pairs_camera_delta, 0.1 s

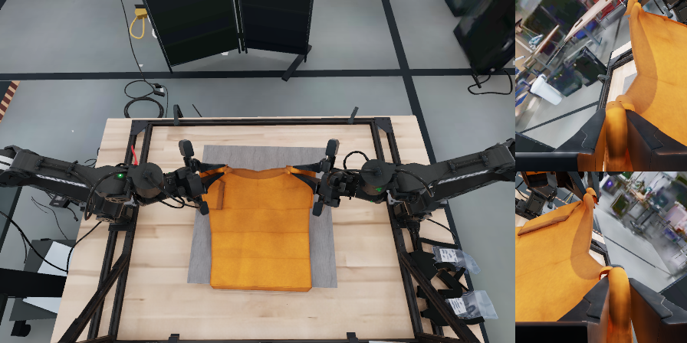R 99 -2 702, -91 -23 35, 16 -96 -24, 12. L -92 -5 713, 88 -29 39, 19 94 27, 12. Camera 926, -1 -42 -91

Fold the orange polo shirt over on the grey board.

R: position x=-2 y=-6 z=+15 rotation rx=-0.9 ry=-0.5 rz=-0.3 grip=-12 | L: position x=-3 y=-5 z=+13 rotation rx=-0.9 ry=-0.1 rz=-0.3 grip=-12
